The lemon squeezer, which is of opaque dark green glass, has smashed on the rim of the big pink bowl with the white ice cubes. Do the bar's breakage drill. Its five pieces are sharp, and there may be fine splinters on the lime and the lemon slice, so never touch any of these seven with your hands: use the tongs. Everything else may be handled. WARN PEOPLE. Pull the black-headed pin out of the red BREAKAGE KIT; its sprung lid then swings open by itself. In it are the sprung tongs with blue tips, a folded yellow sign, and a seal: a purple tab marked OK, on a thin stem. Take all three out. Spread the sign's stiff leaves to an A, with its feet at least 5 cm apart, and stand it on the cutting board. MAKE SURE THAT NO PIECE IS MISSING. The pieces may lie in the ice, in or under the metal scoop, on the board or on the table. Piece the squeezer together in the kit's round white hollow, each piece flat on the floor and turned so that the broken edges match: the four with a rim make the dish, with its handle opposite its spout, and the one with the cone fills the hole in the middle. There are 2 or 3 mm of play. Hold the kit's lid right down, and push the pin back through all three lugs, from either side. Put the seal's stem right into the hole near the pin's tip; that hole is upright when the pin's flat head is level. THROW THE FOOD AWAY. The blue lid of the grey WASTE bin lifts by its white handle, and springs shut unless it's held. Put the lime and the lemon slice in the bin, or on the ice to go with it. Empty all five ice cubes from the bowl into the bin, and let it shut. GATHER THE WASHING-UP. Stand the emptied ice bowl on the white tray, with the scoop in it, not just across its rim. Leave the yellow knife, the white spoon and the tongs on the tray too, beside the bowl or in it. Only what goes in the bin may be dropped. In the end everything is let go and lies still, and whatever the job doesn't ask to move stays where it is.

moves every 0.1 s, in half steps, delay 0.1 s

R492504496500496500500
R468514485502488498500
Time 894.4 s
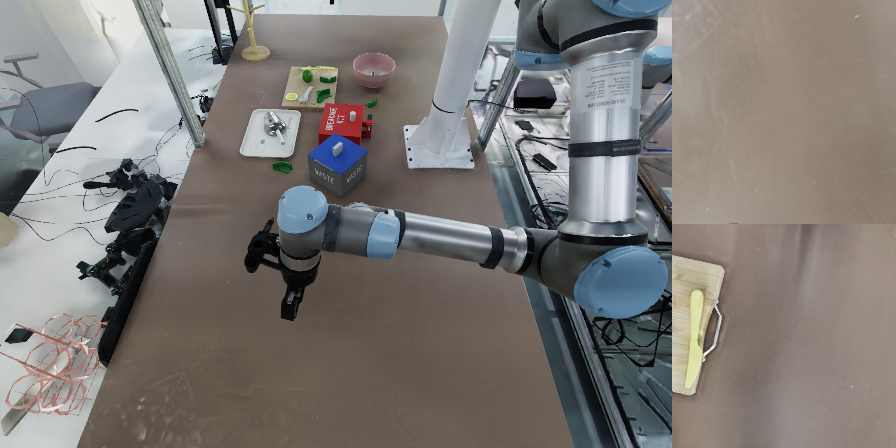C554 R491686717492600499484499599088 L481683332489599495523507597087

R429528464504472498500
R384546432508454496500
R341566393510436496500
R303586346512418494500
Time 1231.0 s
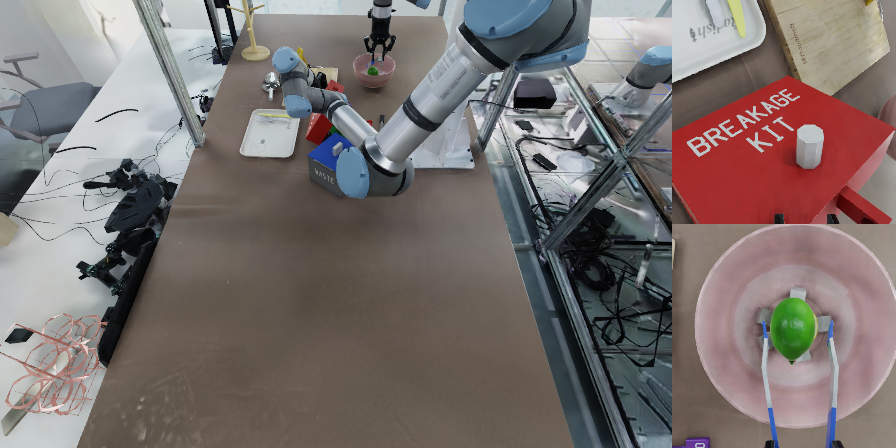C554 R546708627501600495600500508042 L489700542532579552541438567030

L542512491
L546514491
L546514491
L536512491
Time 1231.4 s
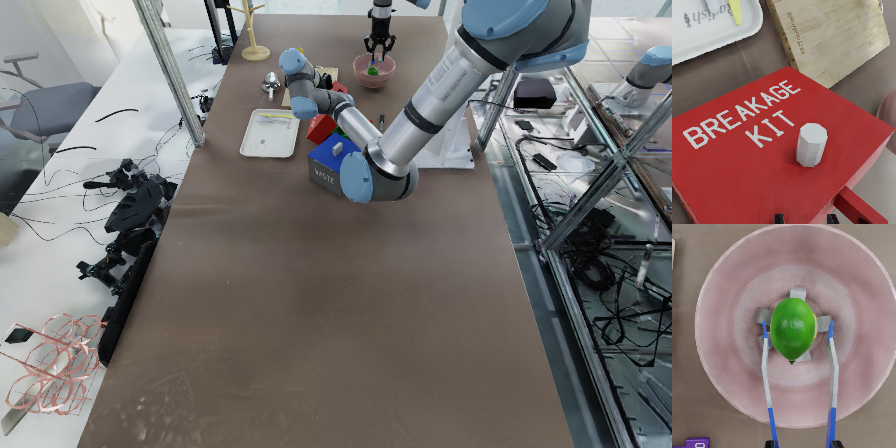C554 R546708627501600495600500508042 L494701541532579552541439567030

L536514491498500500500
L536516491
L540518491
L542520491496500502500
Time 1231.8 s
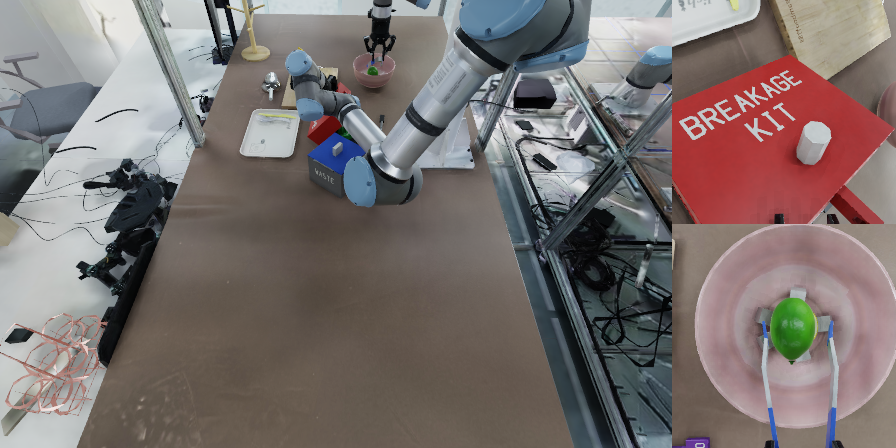C554 R546708627501600495600500508042 L498702541532579552541439567030

L544522491
L534518493
L534520493
L534524493
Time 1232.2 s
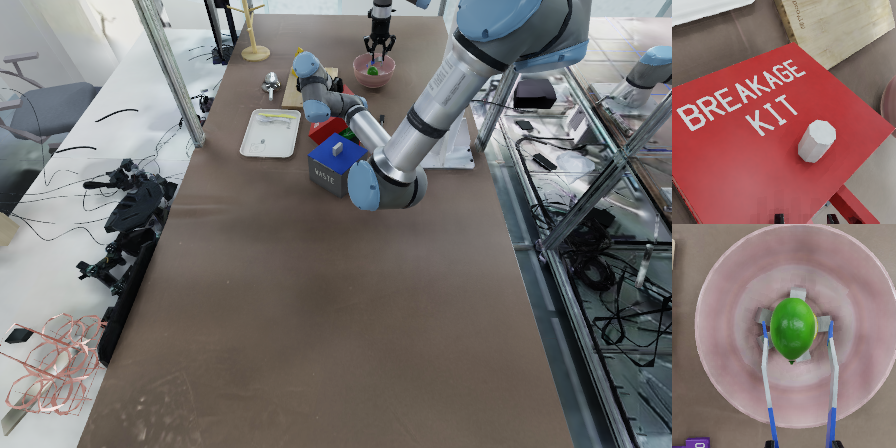C554 R546708627501600495600500508042 L503704540531580551542440568030

L536526491
L538528491
L540530491
L532524491
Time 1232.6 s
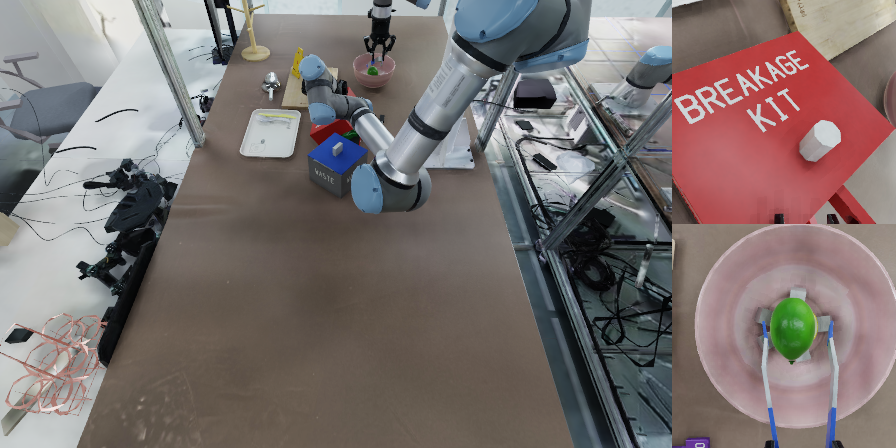C554 R546708627501600495600500508042 L507707540531580551542440568030

L530526493
L530528493498500502500
L532532493
L534534493
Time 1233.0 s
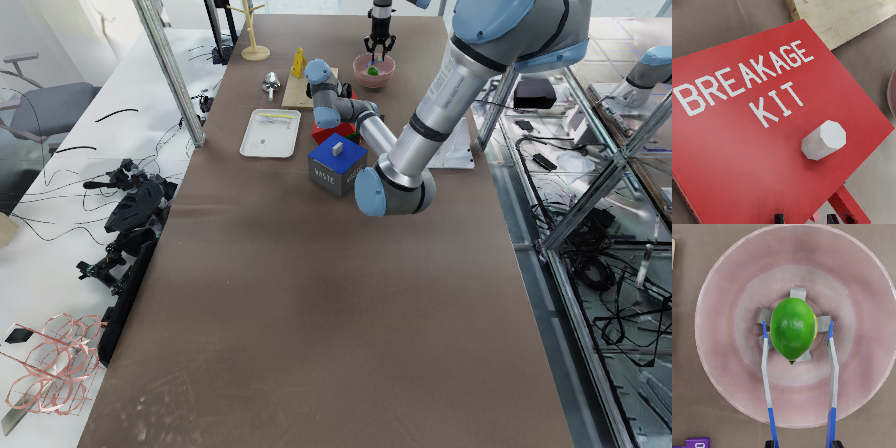C554 R546708627501600495600500508042 L511710539531580551542440568030

L534536491
L526530493
L526530493
L524532493
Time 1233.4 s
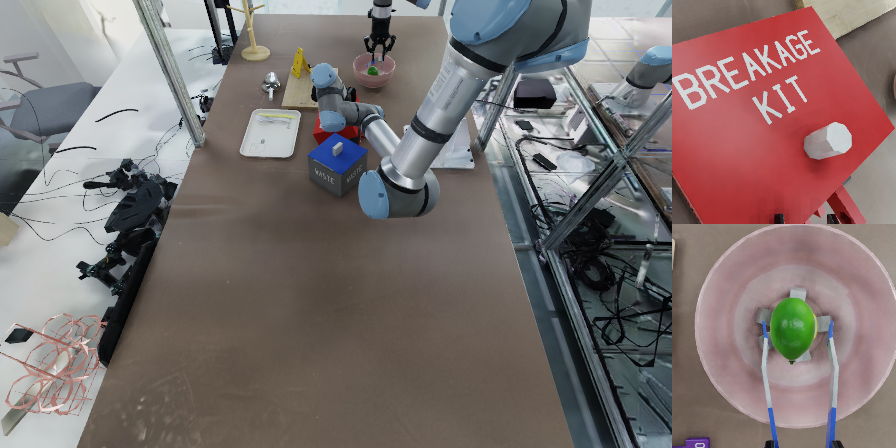C554 R546708627501600495600500508042 L515713539531581550543441569030

L524532493498500500500
L522534493
L520534493
L516528494
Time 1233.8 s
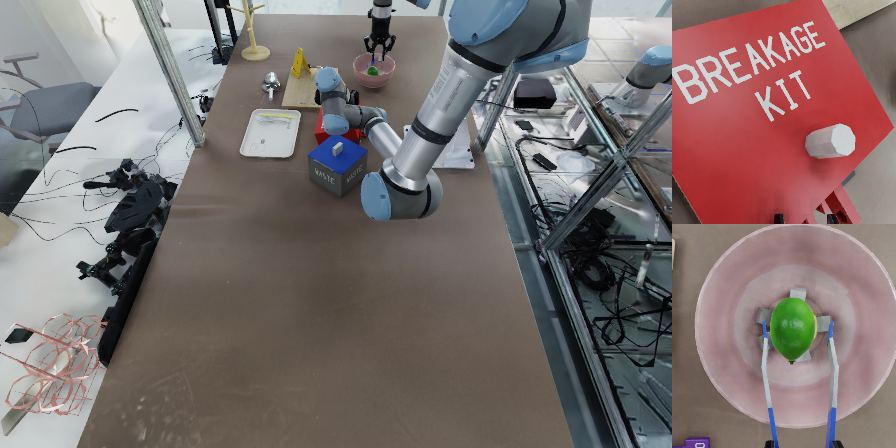C554 R546708627501600495600500508042 L518717539531581550543441569030

L514526494
L512526494
L510526494
L510526494498498500500
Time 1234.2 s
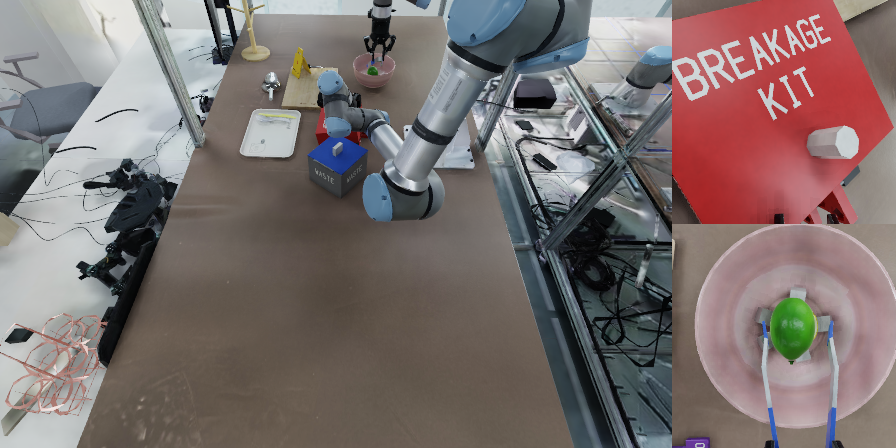C554 R546708627501600495600500508042 L520719539531581550543441569030

L508522494
L506520492
L506520492
L506520492
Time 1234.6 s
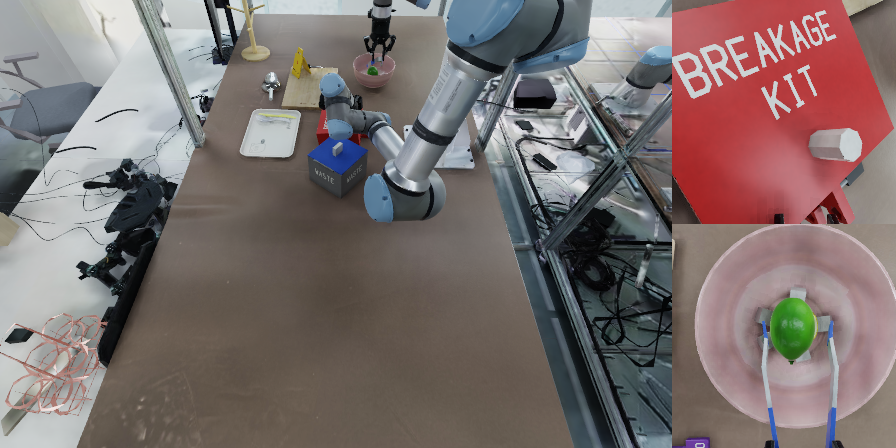C554 R546708627501600495600500508042 L521721539531581550542441569030

L504520494
L504518494
L504518494
L504516494
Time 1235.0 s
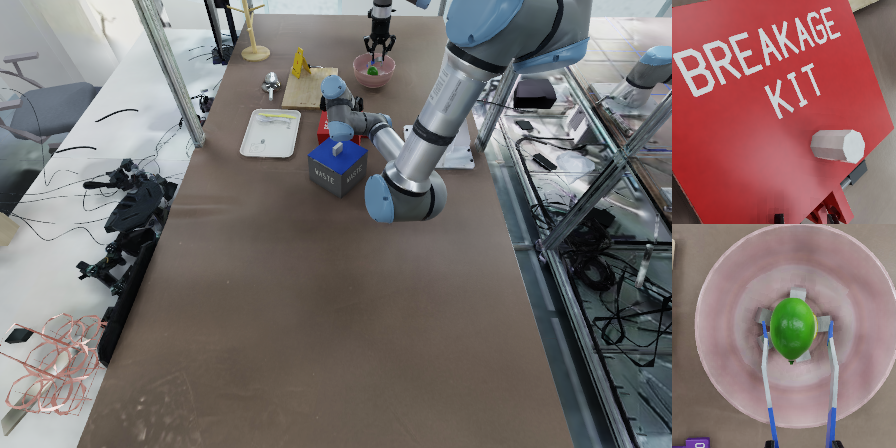C554 R546708627501600495600500508042 L522723539531581550542442569030

L502514494
L502512494498500502500
L502512494
L502512494
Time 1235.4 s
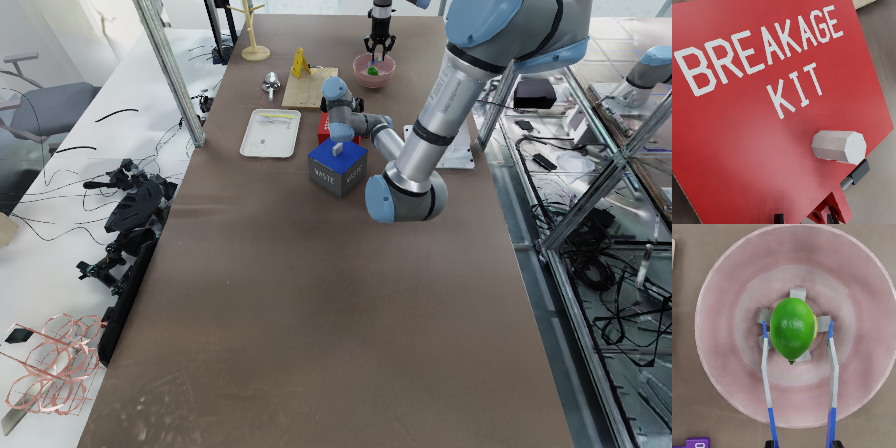C554 R546708627501600495600500508042 L523724538530581550542442569030

L502512494
L502510494
L502512494
L502512494
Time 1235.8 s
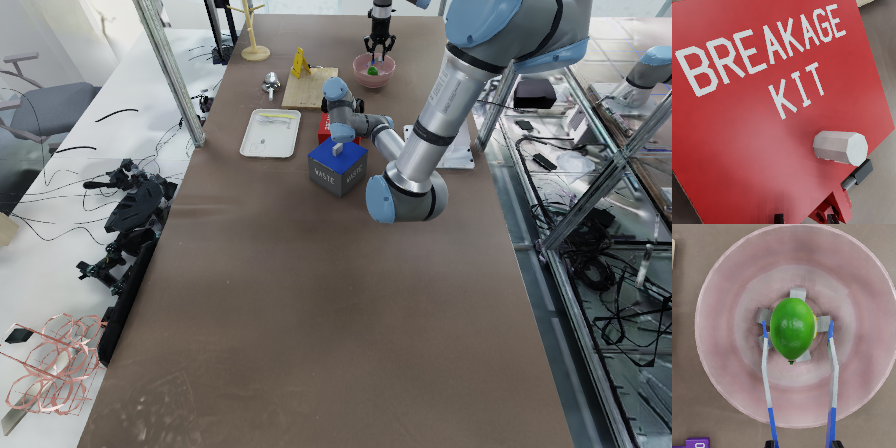C554 R546708627501600495600500508042 L523725538530582549543442569030

L502512494
L502512494
L502512494
L502512494
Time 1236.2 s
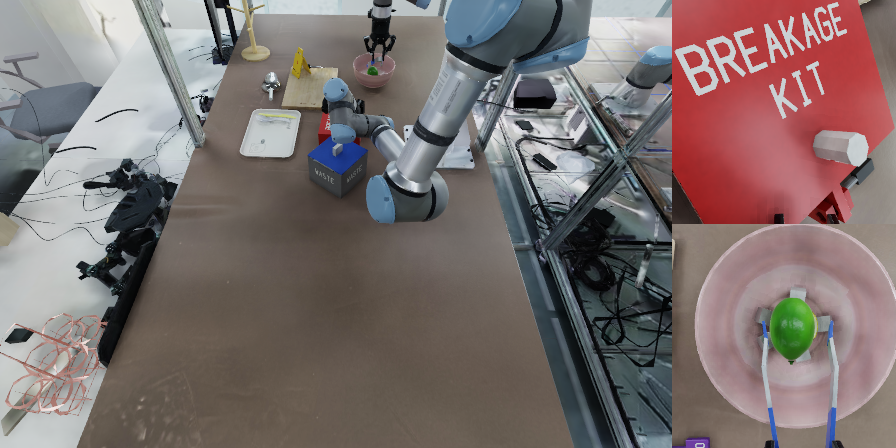C554 R546708627501600495600500508042 L523726538530582549543442569030

L502510494
L500508494
L500508494
L500506494
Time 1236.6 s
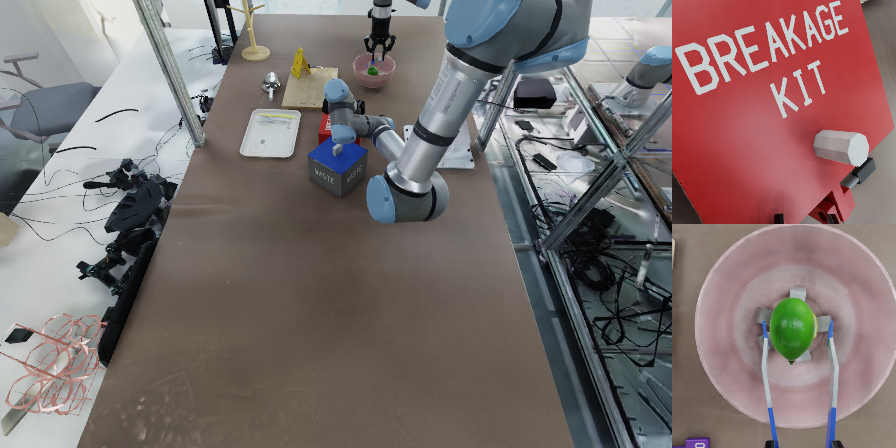C554 R546708627501600495600500508042 L524726538530582549543442569030

L498506494
L498506494
L498506494
L498506494
L498506494
L498504494
L498504496
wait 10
R492492494500498502500
R471476479502490504500
R445450460506480508500
R420422444508470512500
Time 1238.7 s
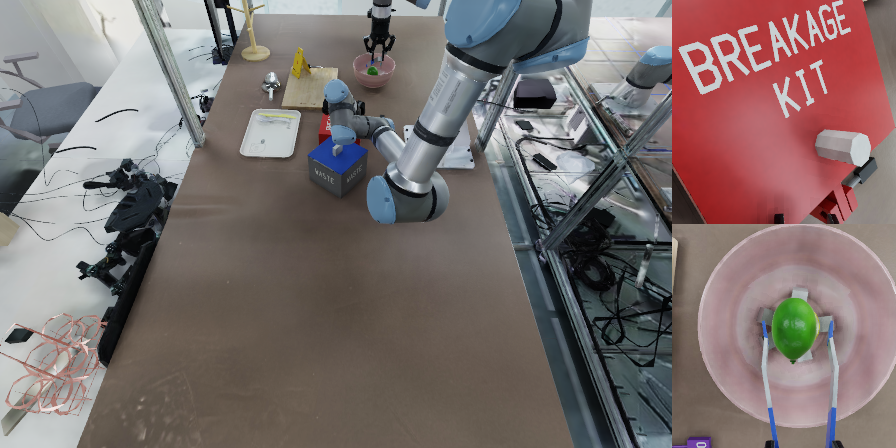C554 R544707626500600495600500509042 L524727538530582549543442569030

R408398439510464514500
R410390445512464514500
R427402456510470512500
R449430472506478508500
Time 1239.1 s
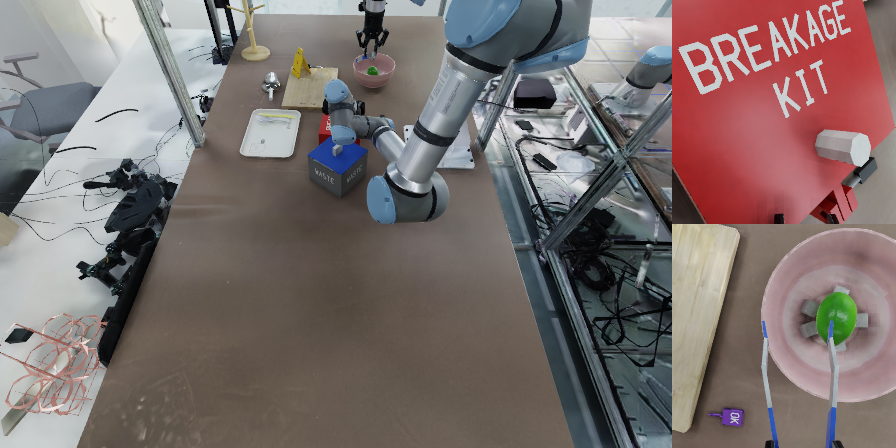C554 R534697619495600499597505522042 L524727538530582549543442569030

R470456485504488506500
R484476492502492502500
R492486496
R496492498
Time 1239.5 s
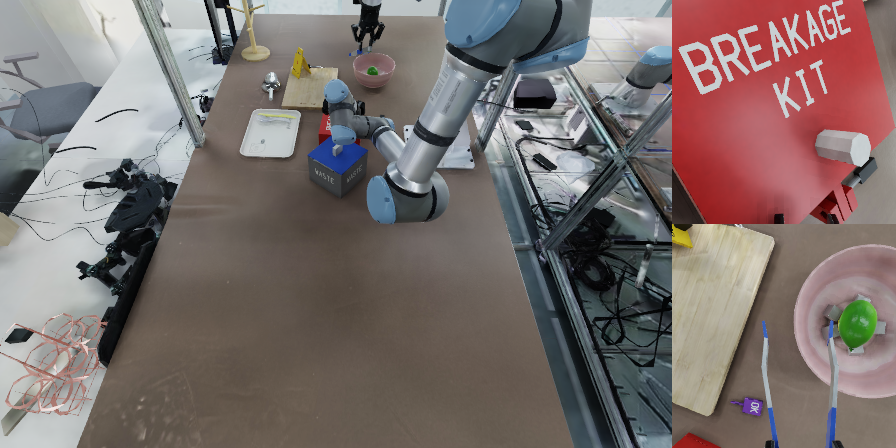C554 R530691617493600501596507529042 L524727538530582549543442569030

R498496498
hold
hold
hold
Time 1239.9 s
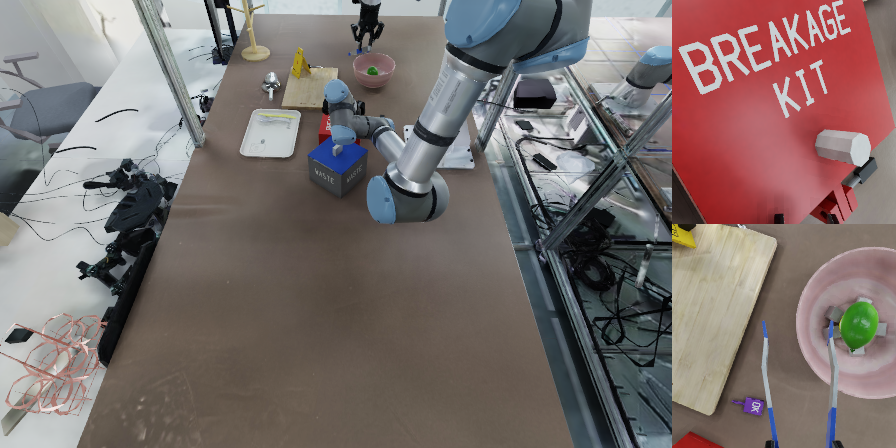C554 R529690617493600501595506530042 L524727538530582549543442569030

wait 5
R496504496
R480514489500492504500
R457532475500484508500
R427554460502472512500
R396576441504460516500
R368594424507448520500
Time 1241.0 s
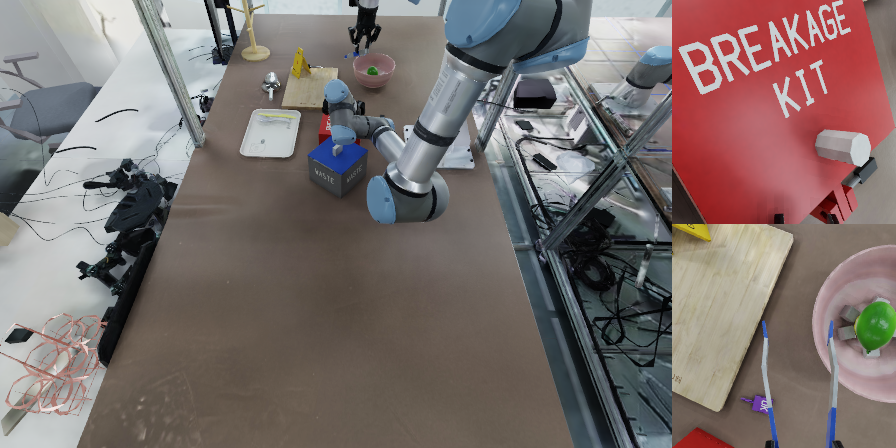C554 R525693614490600501593509535042 L524727538530582549543442569030

R341608409509438524500
R321616393511430528500
R302618382513424530500
R345590407511440524500
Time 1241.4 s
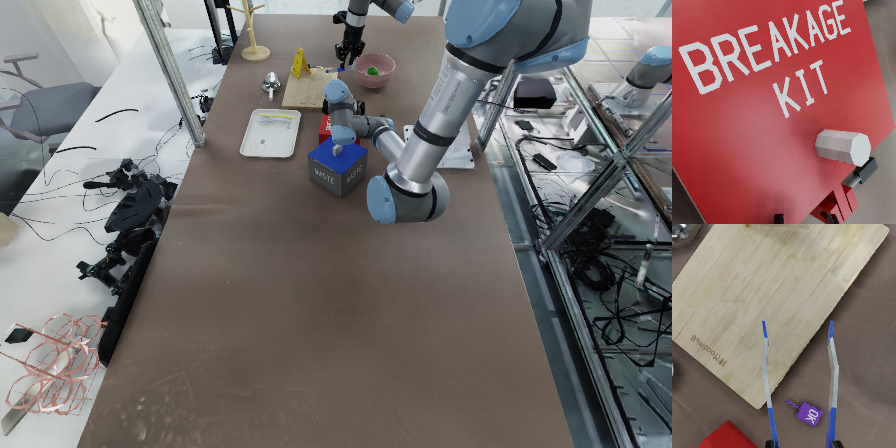C554 R507706604481598501581515557042 L524727538530582549543442569030

R337588401515438526500
R331584393517434527500
R312586380523428531500
R300584370525424535500
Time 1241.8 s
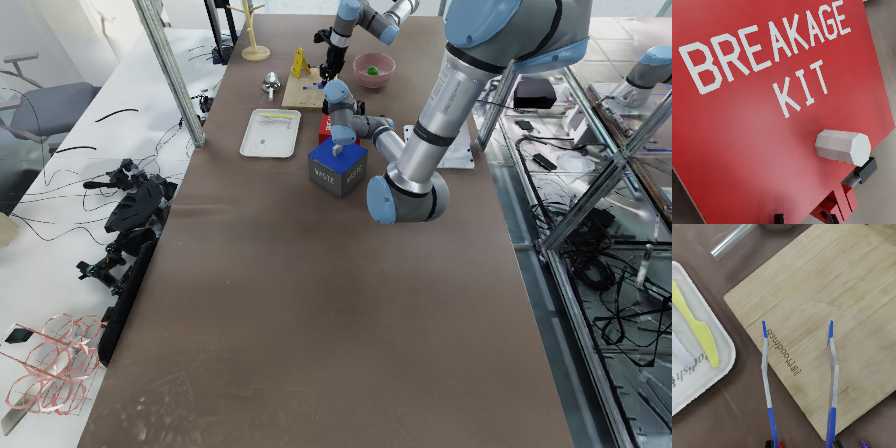C554 R487717591470595499560519578042 L524727538530582549543442569030

R298576366529422535500
R306564368531426535500
R318550374531430533500
R334538385531436531500
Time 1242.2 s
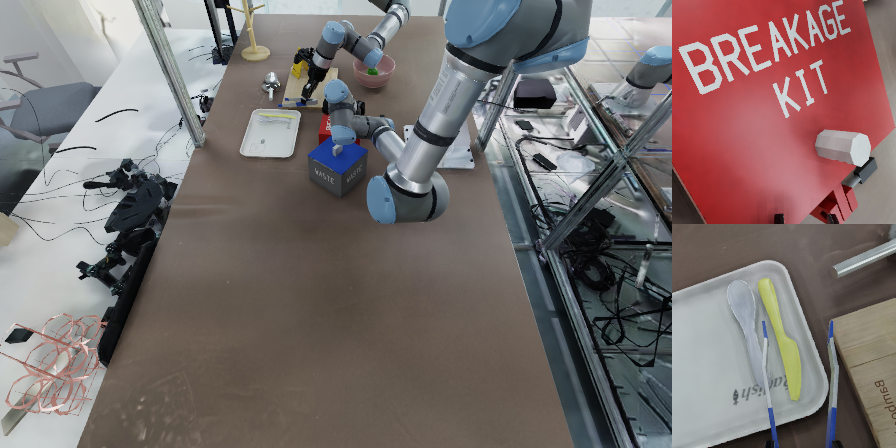C554 R463727575457590498530516594042 L524727538530582549543442569030

R355528396529444529500
R377518412527452525500
R402512429523462521500
R428506450516472516500
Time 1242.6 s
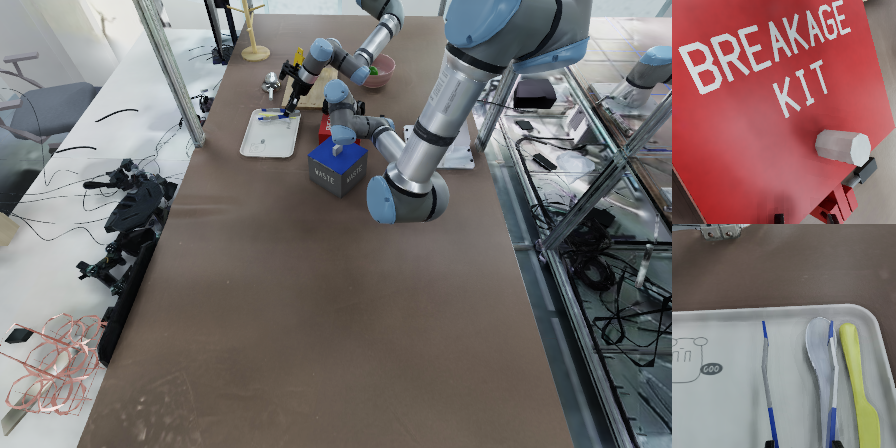C554 R445731563447585497504506600042 L524727538530582549543442569030

R453502467510482510500
R473500483506490506500
R486500490502496504500
R492500496
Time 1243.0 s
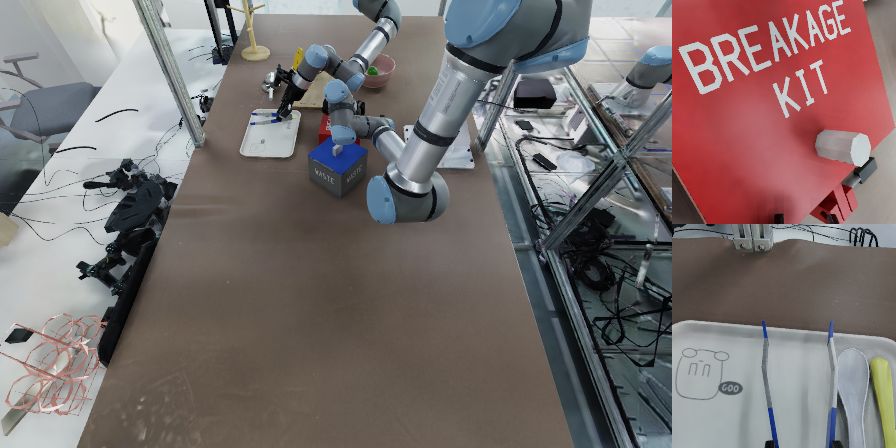C554 R438731558443582497495500600042 L524727538530582549543442569030

R496500498
hold
hold
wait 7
R502510500
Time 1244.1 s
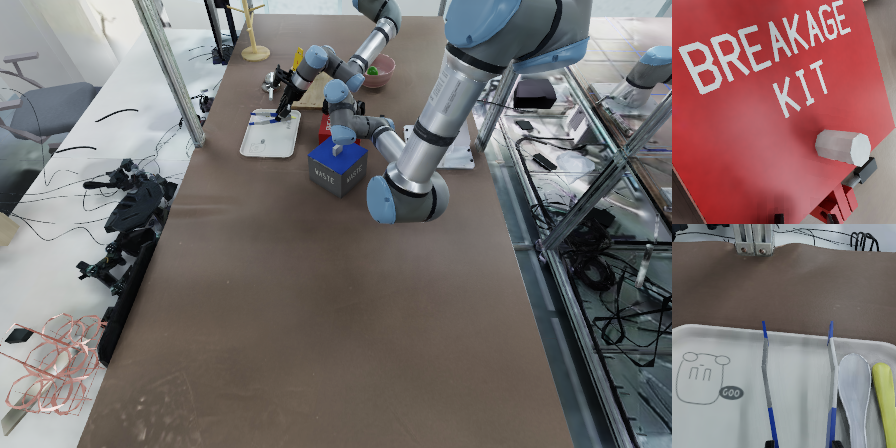C554 R437731558442582497495500600042 L524727538530582549543442569030

R502520500
R502520500
R500524500
R500526500
R500526500
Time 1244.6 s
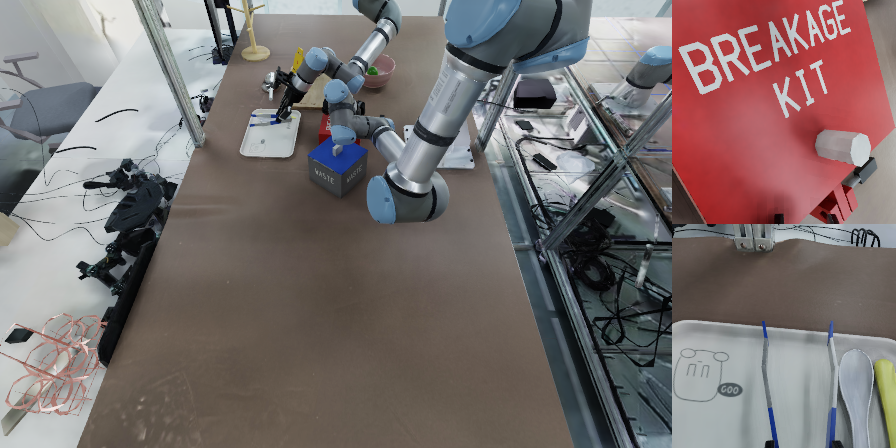C554 R438733558442582497494500600042 L524727538530582549543442569030

R500526500
R500526500
R500524500
R500522500
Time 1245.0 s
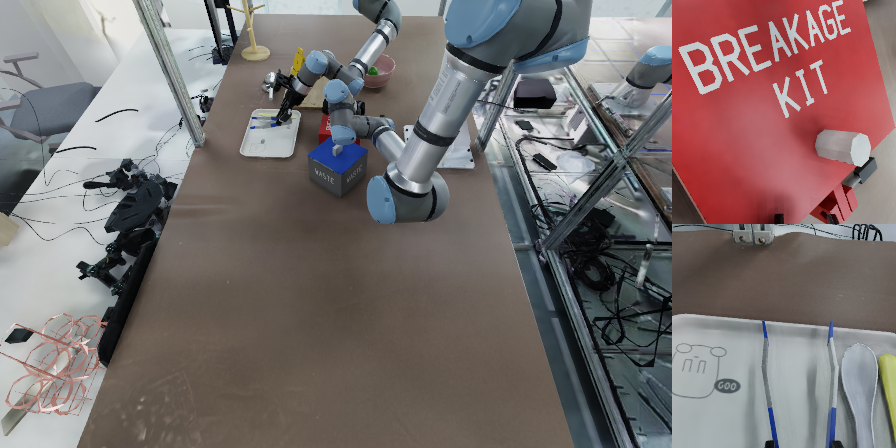C554 R437737558443582497494500600042 L524727538530582549543442569030

R500516500
R502514500
R502514500
R502514500
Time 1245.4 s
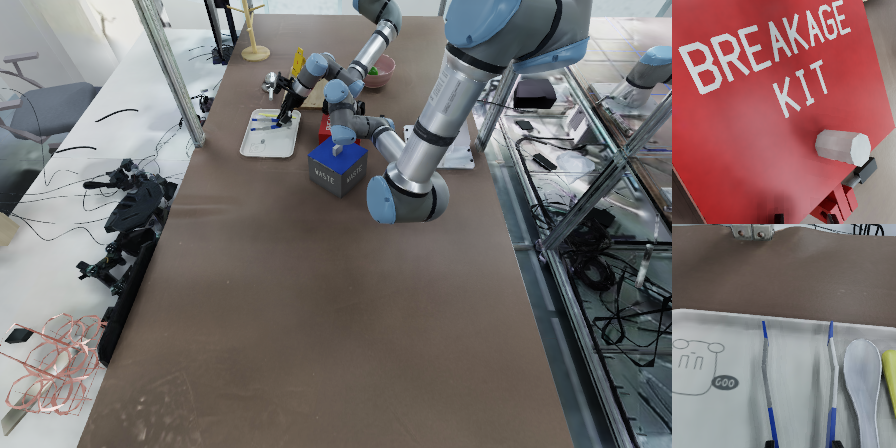C554 R437739558443582497494500600042 L524727538530582549543442569030

R500514500
R500512500
R500512500
R500510500
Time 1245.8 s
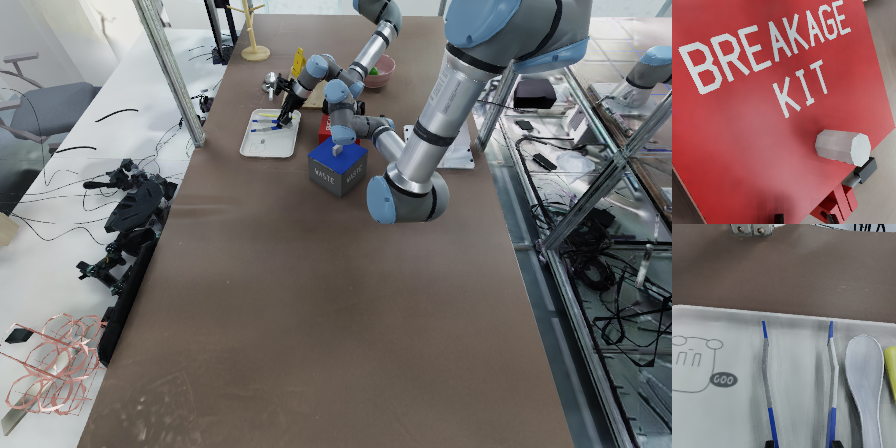C554 R438740558443582497494500600042 L524727538530582549543442569030

R500508500
R500508500
R500508498
R500508498
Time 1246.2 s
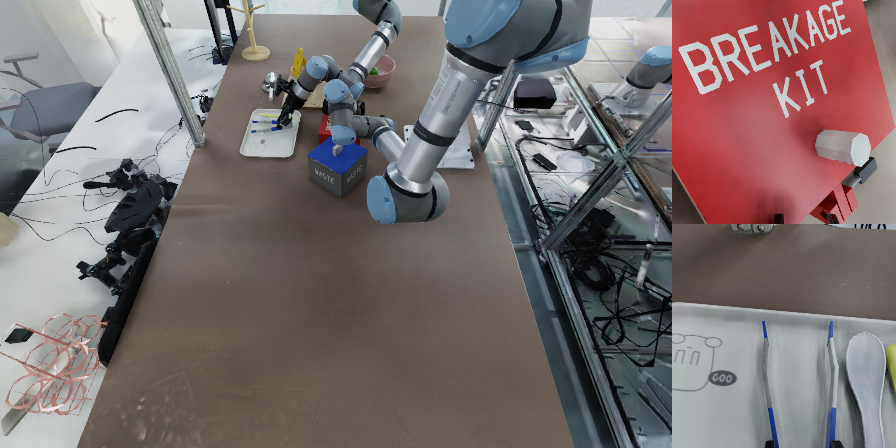C554 R437741558443582497494500600042 L524727538530582549543442569030

R500508500
R502508500
R502508500
R502508500
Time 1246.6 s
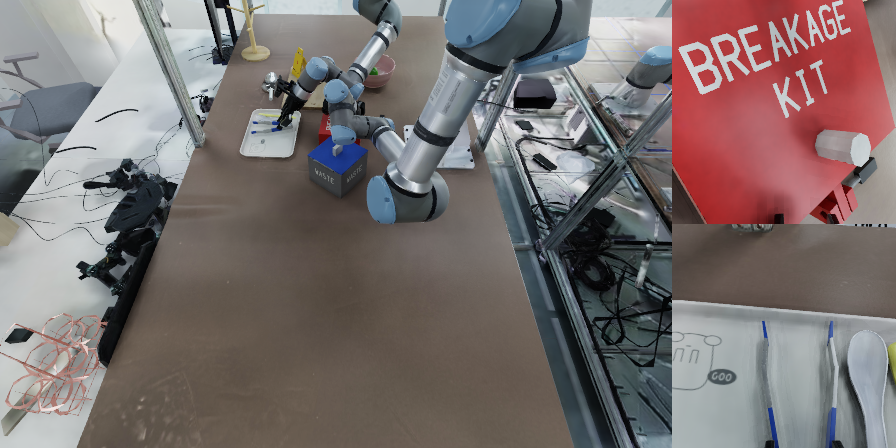C554 R437742558443582497494500600042 L524727538530582549543442569030

R500508500
R500508500
R500508500
R500506500
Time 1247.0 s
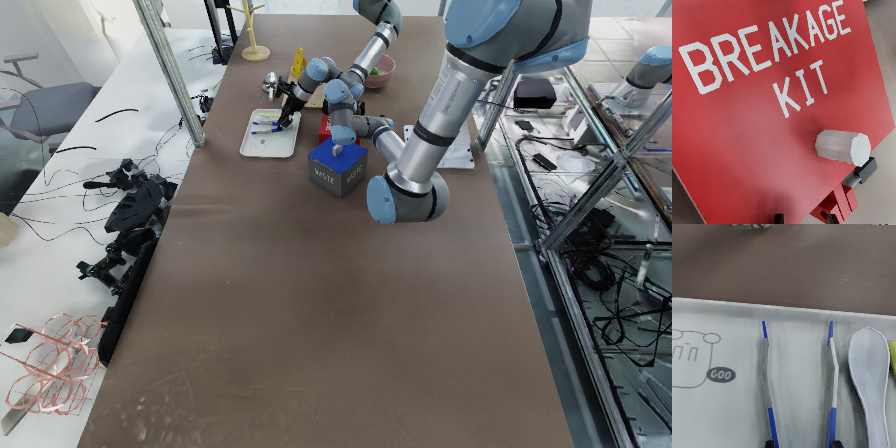C554 R438743558443582497494500600042 L524727538530582549543442569030

R500504500
hold
hold
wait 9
R500500500502500500513
